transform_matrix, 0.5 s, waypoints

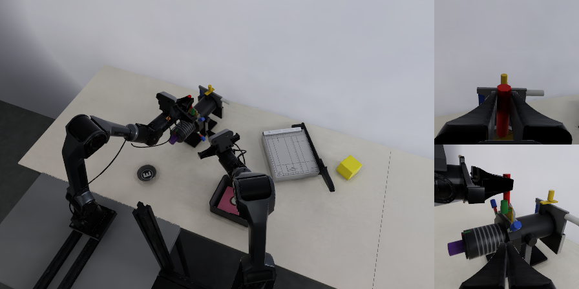R 396 11 185, 61 78 -14, 79 -61 2, 0. L 486 132 228, 96 -25 -9, -25 -97 0, 14. Camera -275 -278 1154, 54 21 -82, 36 -93 0
right matrix: 0.074 0.791 0.608 0.396 0.124 -0.612 0.781 0.011 0.990 0.018 -0.143 0.185; gripper: 0.000
left matrix: 0.085 -0.251 0.964 0.486 -0.024 -0.968 -0.250 0.132 0.996 -0.002 -0.088 0.228; gripper: 0.014

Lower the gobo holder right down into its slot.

left matrix: 0.079 -0.250 0.965 0.486 -0.023 -0.968 -0.249 0.132 0.997 -0.003 -0.082 0.217; gripper: 0.000
